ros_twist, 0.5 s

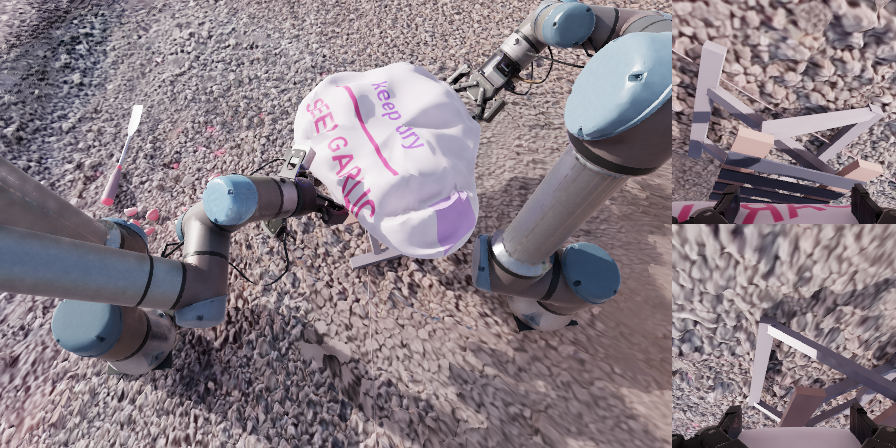R 440 -321 177, -27 66 -70, -92 -38 0, 88. L 236 -4 189, 40 -59 -70, 82 57 -1, 87. Camera -188 24 894, 45 -3 -89, -10 -100 -2

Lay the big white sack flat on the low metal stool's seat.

right_twist: {linear: {x: -0.020, y: 0.004, z: -0.016}, angular: {x: -0.01, y: 0.01, z: 0.03}}
right_gripper: {position: 0.088}
left_twist: {linear: {x: -0.029, y: -0.001, z: -0.017}, angular: {x: 0.00, y: 0.01, z: 0.02}}
left_gripper: {position: 0.088}
